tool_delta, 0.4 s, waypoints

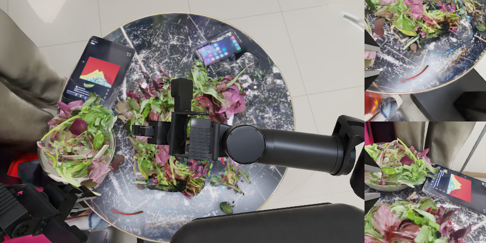R -107 738 183, -68 69 24, 73 68 13, 29. L -236 731 6, 35 93 10, -53 29 -80, 27. Camera 909, 0 96 27, 100 0 0

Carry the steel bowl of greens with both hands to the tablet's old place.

R500501498500500500501 L505498501500500500502
